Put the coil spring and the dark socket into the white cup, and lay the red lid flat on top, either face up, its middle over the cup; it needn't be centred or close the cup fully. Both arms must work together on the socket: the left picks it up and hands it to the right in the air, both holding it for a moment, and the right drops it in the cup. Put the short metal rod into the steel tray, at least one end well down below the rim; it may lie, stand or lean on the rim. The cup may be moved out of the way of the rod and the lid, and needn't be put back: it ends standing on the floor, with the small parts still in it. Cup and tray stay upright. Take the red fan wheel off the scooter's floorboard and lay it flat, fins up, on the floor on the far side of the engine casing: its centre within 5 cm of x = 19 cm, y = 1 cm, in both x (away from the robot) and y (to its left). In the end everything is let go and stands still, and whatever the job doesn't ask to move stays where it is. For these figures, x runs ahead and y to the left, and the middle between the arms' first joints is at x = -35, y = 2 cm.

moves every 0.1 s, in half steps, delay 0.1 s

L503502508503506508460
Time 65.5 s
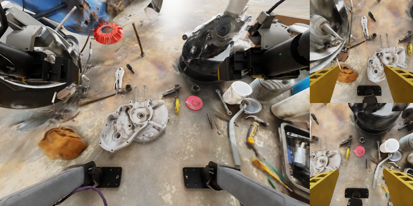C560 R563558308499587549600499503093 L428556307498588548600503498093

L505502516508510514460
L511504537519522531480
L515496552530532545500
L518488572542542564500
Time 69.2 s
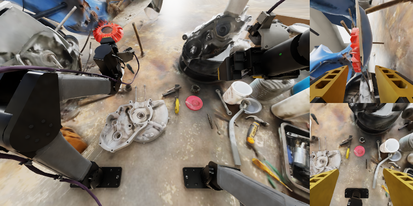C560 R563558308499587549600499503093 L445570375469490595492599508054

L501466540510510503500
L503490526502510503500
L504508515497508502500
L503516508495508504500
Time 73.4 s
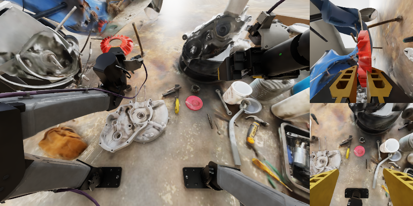C560 R563558308499587549600499503093 L461566354481493598492600506014

L596546463461524490490
L613588511454524490490
L623606544453524491490
L625612570460522491490
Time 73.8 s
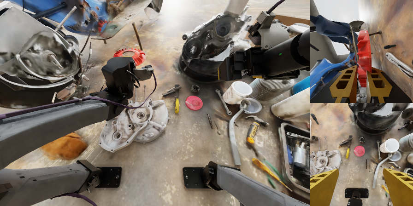C560 R563558308499587549600499503093 L474575348492513599494599486014

L623620579467522490490
L614618581474518490490
L612610585481516489490
L595596570490512487490
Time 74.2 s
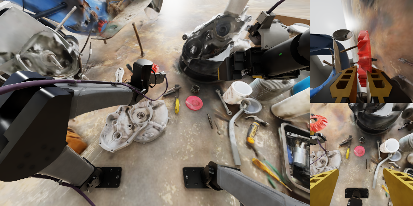C560 R563558308499587549600499503093 L489598360500535594493593465014

L580588554497510490490
L556568533503508490490
L544546524510506490490
L540514522516504488490
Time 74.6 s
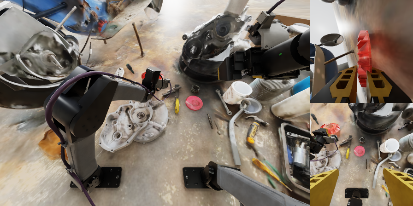C560 R563558308499587549600499503093 L496617366503544590492589456014

L535510519514504489490
L533506513511506491490
L530504509508506494490
L529504508506506495490
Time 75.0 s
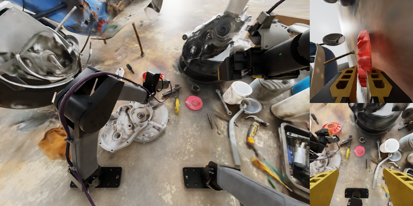C560 R563558308499587549600499503093 L497619367504541591495591460014

L529504508506506495490
L529502508506506495490
L528502506506504495490
L525502506505504496490
L521500504
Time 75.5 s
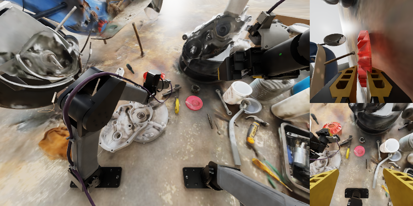C560 R563558308499587549600499503093 L499619368506539592496592461014

L512498503
L506498501
hold
hold
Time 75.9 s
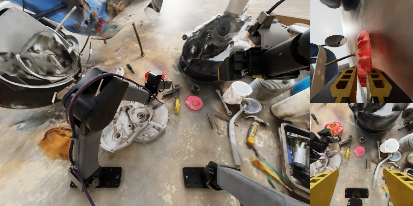C560 R563558308499587549600499503093 L501620368507538592496592462014

hold
L500498500500500500540
L500498500500500500540
L500498500500500500540
L497498502501498502519
